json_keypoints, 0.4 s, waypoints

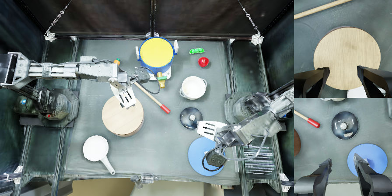R -108 -216 196, 17 14 -97, -22 -96 -18, 41. L 0 115 200, -7 -6 -100, -85 -51 9, 42. Camera -211 12 924, 29 1 -96, 2 -100 0
{"right": {"points": [-129.1, -232.5, 313.2, -101.7, -186.2, 201.7, -115.1, -245.0, 190.8]}, "left": {"points": [8.1, 121.5, 319.6, -26.5, 98.7, 202.7, 26.8, 130.7, 197.4]}}

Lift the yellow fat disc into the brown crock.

{"right": {"points": [-92.9, -207.6, 332.2, -49.6, -157.9, 227.1, -73.1, -213.0, 209.9]}, "left": {"points": [52.0, 105.5, 318.2, 35.5, 89.9, 200.0, 50.0, 103.5, 197.8]}}
